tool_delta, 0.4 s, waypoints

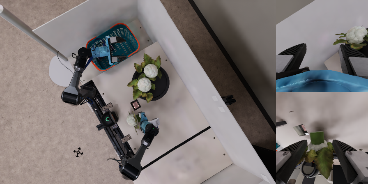R 24 1368 -71, -26 95 17, 19 23 -96, 81. L -77 1100 374, 96 21 20, 9 45 -89, 77. Camera 1597, 0 99 10, 100 0 0

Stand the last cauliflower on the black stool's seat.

R505484487506504502499 L500500500500500500501
